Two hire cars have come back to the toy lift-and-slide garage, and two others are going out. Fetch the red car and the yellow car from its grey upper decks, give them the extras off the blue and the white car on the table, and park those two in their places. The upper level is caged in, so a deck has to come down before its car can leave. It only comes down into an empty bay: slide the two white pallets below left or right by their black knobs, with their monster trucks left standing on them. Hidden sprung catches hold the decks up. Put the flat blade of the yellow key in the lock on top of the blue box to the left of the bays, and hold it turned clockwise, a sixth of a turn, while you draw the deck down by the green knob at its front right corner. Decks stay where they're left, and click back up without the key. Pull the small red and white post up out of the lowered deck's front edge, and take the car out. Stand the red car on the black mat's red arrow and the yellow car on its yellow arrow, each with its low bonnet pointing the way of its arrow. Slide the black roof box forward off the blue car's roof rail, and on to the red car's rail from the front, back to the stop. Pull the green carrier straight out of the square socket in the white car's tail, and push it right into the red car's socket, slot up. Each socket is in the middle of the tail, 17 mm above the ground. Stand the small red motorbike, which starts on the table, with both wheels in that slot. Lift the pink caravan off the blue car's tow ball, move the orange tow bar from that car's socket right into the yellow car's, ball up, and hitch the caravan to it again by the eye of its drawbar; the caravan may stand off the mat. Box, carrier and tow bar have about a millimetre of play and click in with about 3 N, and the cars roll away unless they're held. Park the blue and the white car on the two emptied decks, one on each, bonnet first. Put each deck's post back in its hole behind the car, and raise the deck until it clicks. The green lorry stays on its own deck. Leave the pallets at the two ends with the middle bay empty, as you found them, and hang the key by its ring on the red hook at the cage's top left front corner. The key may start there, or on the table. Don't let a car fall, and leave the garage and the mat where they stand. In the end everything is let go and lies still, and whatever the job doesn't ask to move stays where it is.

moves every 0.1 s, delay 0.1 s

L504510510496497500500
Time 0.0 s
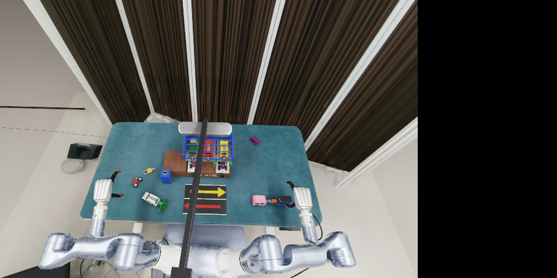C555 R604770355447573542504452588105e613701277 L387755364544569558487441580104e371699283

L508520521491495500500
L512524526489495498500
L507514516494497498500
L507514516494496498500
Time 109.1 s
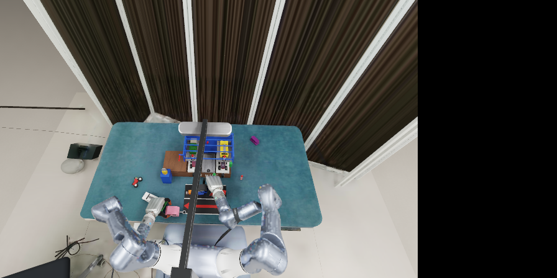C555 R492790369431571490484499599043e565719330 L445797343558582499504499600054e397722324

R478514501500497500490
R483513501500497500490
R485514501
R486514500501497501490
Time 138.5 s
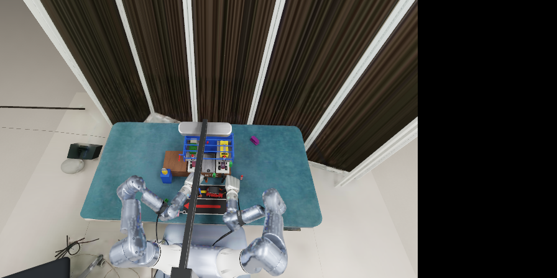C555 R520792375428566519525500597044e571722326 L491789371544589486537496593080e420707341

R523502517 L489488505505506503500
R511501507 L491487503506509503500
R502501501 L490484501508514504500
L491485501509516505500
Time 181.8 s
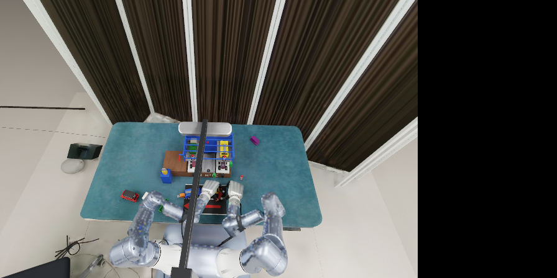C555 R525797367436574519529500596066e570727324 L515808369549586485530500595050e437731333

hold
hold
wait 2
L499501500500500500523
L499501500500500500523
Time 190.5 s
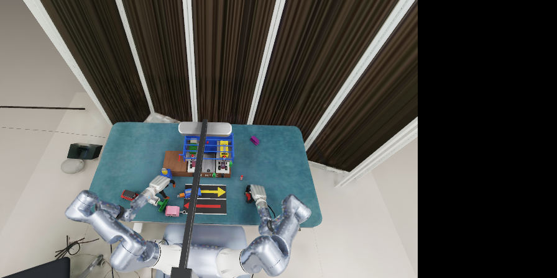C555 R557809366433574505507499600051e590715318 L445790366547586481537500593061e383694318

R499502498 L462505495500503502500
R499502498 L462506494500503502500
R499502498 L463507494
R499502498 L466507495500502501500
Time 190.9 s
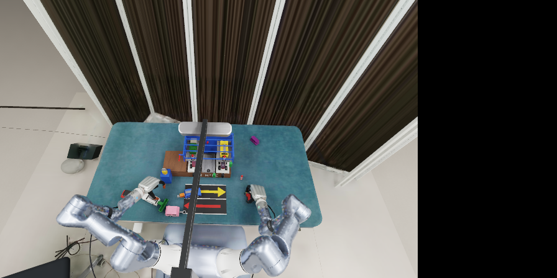C555 R557809366433574505507500600051e590715318 L430791365546587480540500592061e380692313

R500502498 L470507496
R500501499 L477506497
L484508496500502500500
L487509496
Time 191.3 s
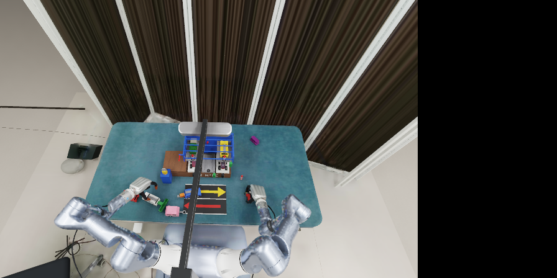C555 R557809366433574505507499600051e590715318 L419793364546587479541500591061e379693311

L489509495
L491507497
L493507497
L493507497
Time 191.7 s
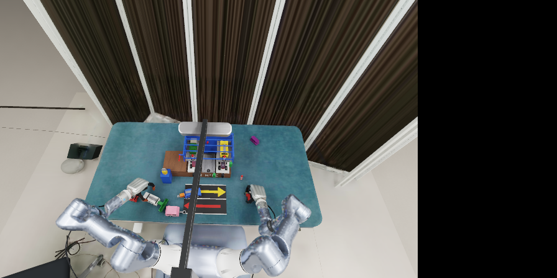C555 R557809366433574505507499600051e590715318 L416795364546587479542500591061e379696311

L493506497
L492506497
L494505497
L497504497
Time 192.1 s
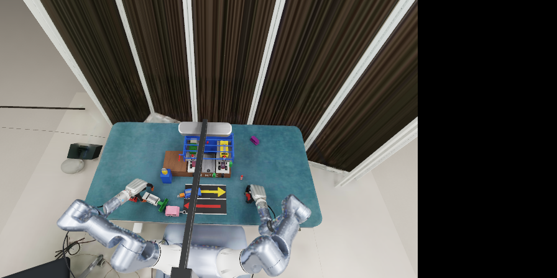C555 R557809366433574505507499600051e590715318 L413797363546587479542500591061e379697311

L499502498
L498502498
L498502499
L498502498
L499502498
L499502498
L499502498
L499501498
L499501498
L499501499
L498501499
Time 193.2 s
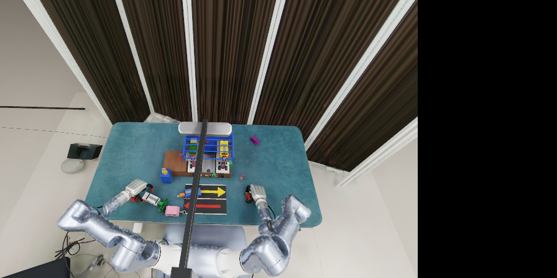C555 R557809366433574505507500600051e590715318 L413797363546586479543500590061e379698311

L498501499
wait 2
R500501499500500500523 L501507499
R500501499500500500523 L503513498
R500501499500499499511 L505514497
R499502498 L503511498
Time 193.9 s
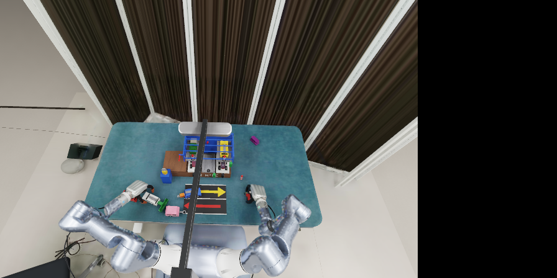C555 R557809366433574505507499600061e590715318 L414801362545587479543500590061e379701311

R500498498 L502507499
R501494497 L502504500
R503488499 L501501501500501500467
R504482503 L500500501500501500467
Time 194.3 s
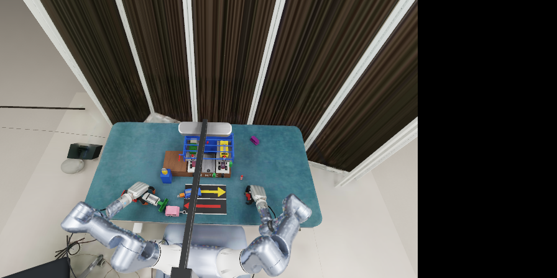C555 R557809365433574503506501600062e591714318 L414803362545586479542500591051e379703311

R503486504 L500500500500501500490
R502493504 L501497500500500500491
R501496503 L501494500500500500491
R501496503 L501491501
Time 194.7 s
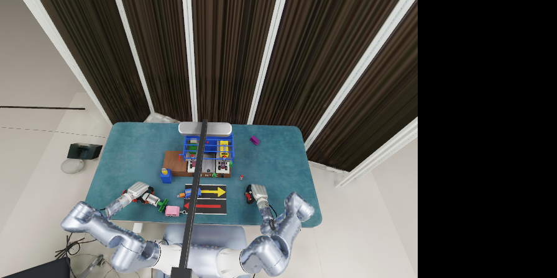C555 R557805365433574503506501600062e592711318 L414803361545587478543501590041e379702311

R501497503 L500490502
R501497504 L501491501
R501496504 L501492501
R501496504 L501492501
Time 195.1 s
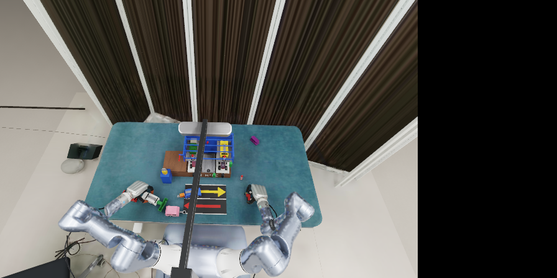C555 R557805364433574503506501600062e592710318 L414799362545586478543501590041e379699311

R501497504 L500492501
R501497504 L500494501
R501496504 L501497501
R500496503 L502499501
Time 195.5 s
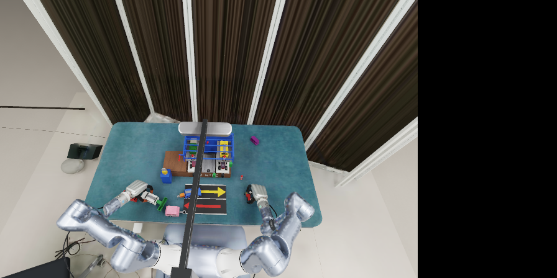C555 R557805365433574503506501600062e592710318 L414797362545587478543501590041e379697311

R500497503
R501497504
R501497504
R501497504
R500497503
R500497503
R500497503
R500497503
R500497503
R500497502
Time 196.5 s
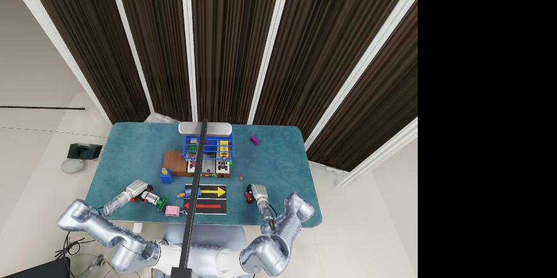C555 R558805365433574504506501600062e592710318 L414797362545587478543500590041e379697311

R500498502
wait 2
L504486506500498500490
L508473512500496500490
L508469516501496500490
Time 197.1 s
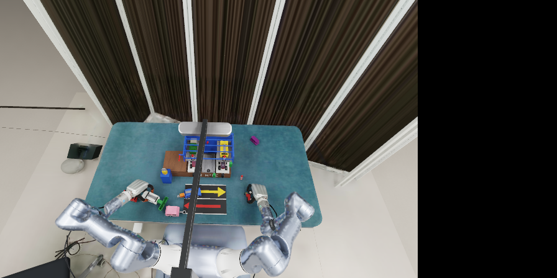C555 R558805365433574504506500600062e592710318 L416794363546586478541501591041e379694311

L518480511501496500490
L528488507500497500490
L534490506499497499490
L533491507500496500490
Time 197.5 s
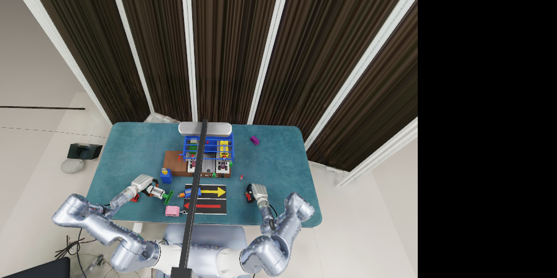C555 R558805365433574504506500600062e592710318 L425786366546587482537500593041e380686313

L535493505500496499490
L535495504499497498490
L535496505499497499490
L536496505500497499490
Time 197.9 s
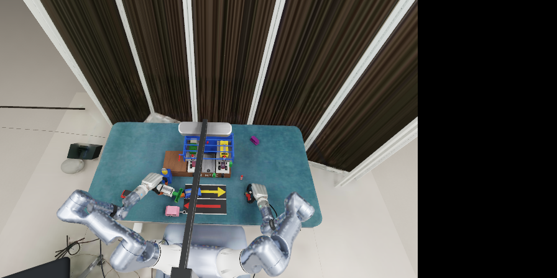C555 R558805365433574504506500600062e592710318 L439784368546587484534500594041e383687317

L537496504500497498490
L537496504499497499490
L537496504499497499490
L537497503
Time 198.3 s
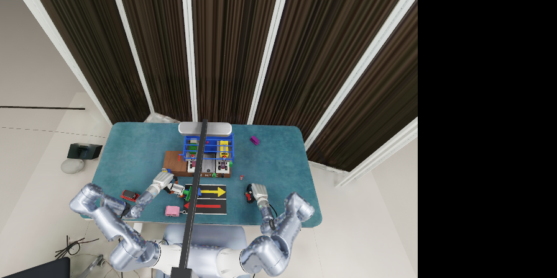C555 R558805365433574504506500600062e592710318 L454782369547587485530500595041e390690325

L537498503500498499490
L537498503500497499490
L538498503
L537500503500498499490
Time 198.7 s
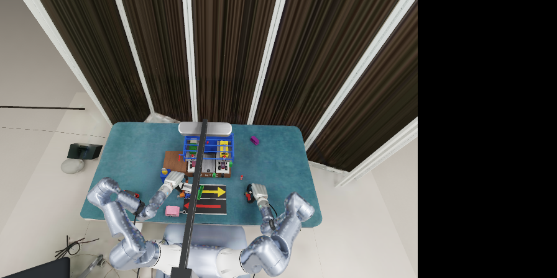C555 R558805365433574504506500600062e592710318 L469782370548587486527500596041e400696333

L537501503500498499490
L536501503500497499490
L537503503
L537505503500498500490
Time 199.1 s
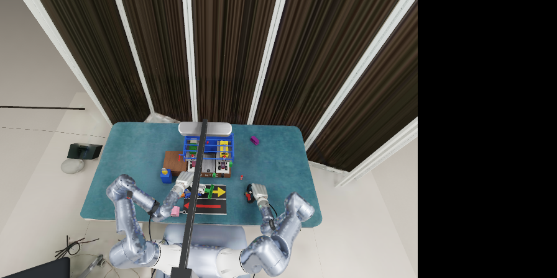C555 R558805365433574504506500600062e592710318 L483782371548587488524500597041e414703339

L536506503
R485496499500503500534 L530514502500498499490
R471492498500505499534 L523522500
R460491495499504501516 L519525499
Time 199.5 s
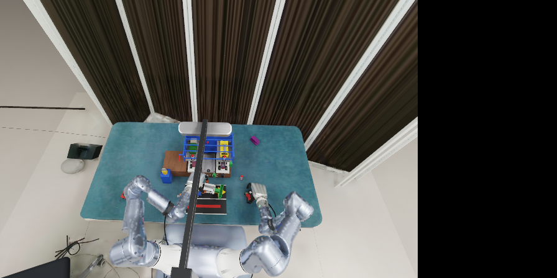C555 R556803366435576506509499600085e590711320 L496787371549587489522500598041e426710341

R461491494499504501505 L513523499
R463492495499505501500 L507521499
R466493495499504501500 L504518499501500500490
R475495495499503501500 L502513500
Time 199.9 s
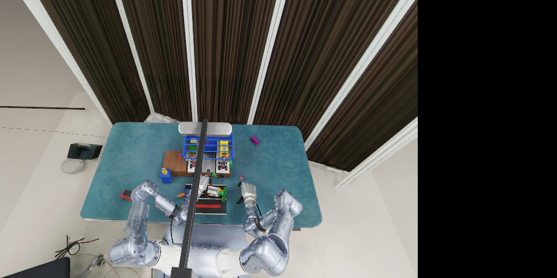C555 R541800365436576510515499599093e582716324 L501796371549586490521500598041e432717340

R481499496 L501509500
R483503497500502500500 L500508501
R485504498 L501507500
R488503498 L500506500
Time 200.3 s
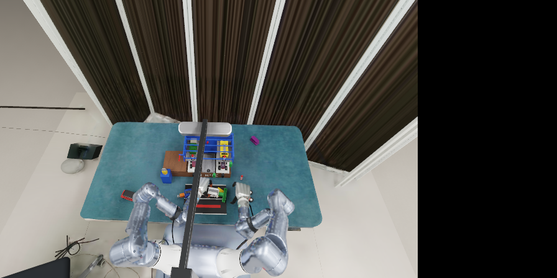C555 R534799365436576512518499598093e577719325 L501800371549587490521499598041e433721338

R491503498499501500500 L500504500
R492503498 L500504500
R492502498 L500504500
R492502499500501499500 L500504501
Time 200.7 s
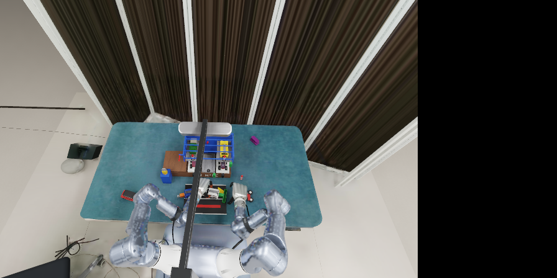C555 R530800365436576512519500598093e573722326 L502802371549587490521499598041e434722338

R492502499 L500504501
R495502498 L500502500
R499502498
R500502498
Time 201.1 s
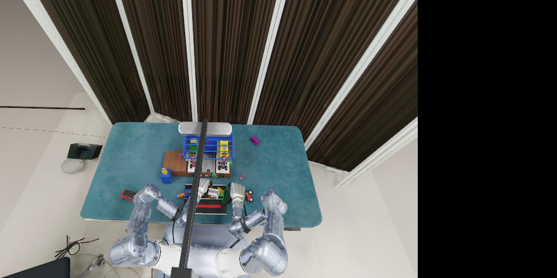C555 R528800365437576513520499598093e571723326 L502802371549586490521499598041e434723337

R499502498
R500501498
R500501498
R500501498
R500501498
R500501498
R500501498
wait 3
R497506500499501500500
R494510500
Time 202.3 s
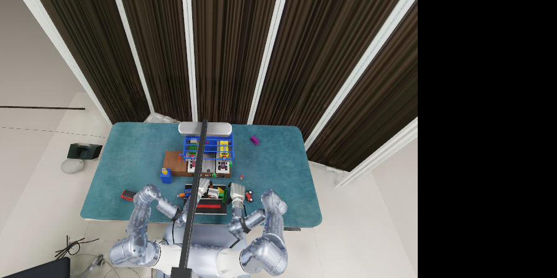C555 R528800365437577513520500598093e571723326 L502802371549586490521499598041e434723337

R493510501
R494508501
R496506501500501501500
R496506501
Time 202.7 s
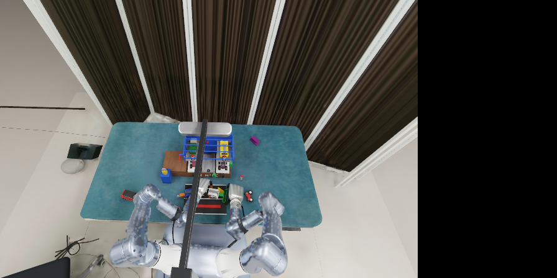C555 R526804365437577513521500598093e568726325 L502802371549586490521499598041e434723337

R496506501
R497506501
R497504501
R498503501
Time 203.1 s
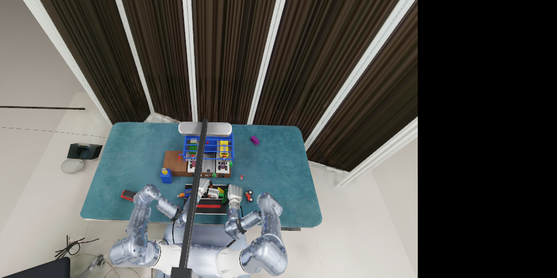C555 R525806365437577514521500598093e567728325 L502802371549586490521499598041e434723337

R498502501500501500470
R499501501500501500470
R499500500501500500489
R499500500501500500493
